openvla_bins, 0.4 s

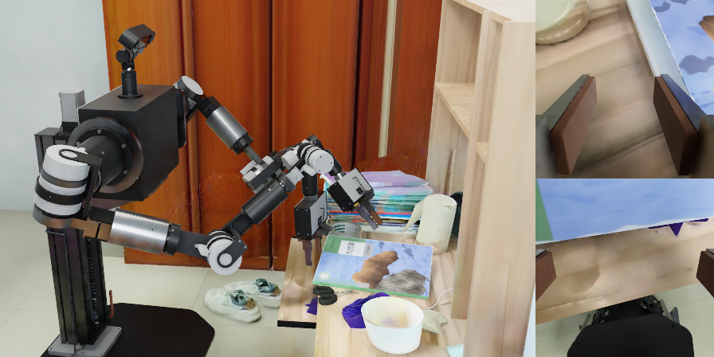R 127 211 1766, 7 95 31, -39 31 -87, 74. L 314 129 1853, 60 79 -9, -51 29 -81, 30. Base. Camera 843, 0 -94 -34

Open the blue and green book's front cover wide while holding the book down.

131 122 122 111 141 90 255 128 128 128 128 128 128 105 128 128 128
